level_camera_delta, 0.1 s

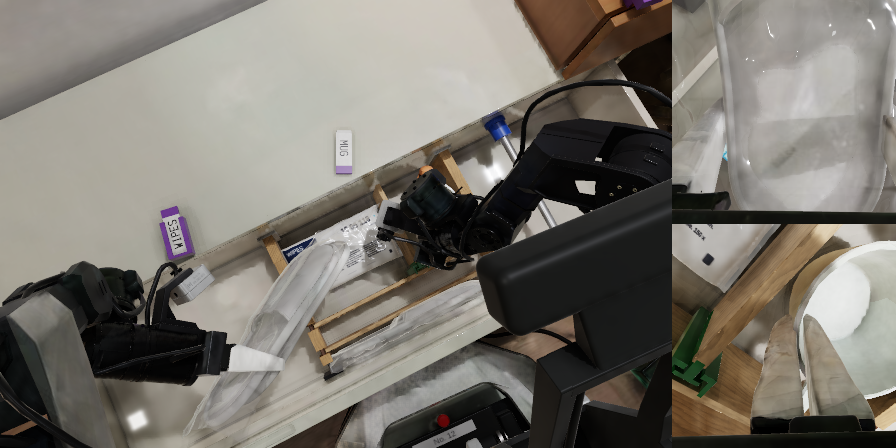R 149 896 156, -14 97 20, 29 -16 94, 6. L -98 651 -49, 79 59 -15, 61 -79 11, 86. Camera 762, 0 98 19, 100 0 0

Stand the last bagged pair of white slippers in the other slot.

R502507497499499499494 L500500500500500500460
